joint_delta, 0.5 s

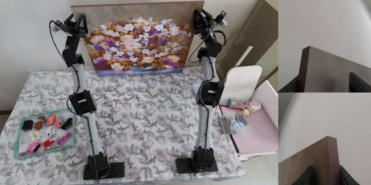R joints -13 157 155 72 -36 57, 590 -263 476, 40 51 76, 78 -63 2, 30. L joints 15 162 167 63 33 -54, 598 292 481, 45 -44 78, -72 -70 1, 53. Camera -112 47 861, 56 -2 -83, -6 -100 -2

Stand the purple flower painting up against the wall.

R502507457538493500495 L500583620454507498497
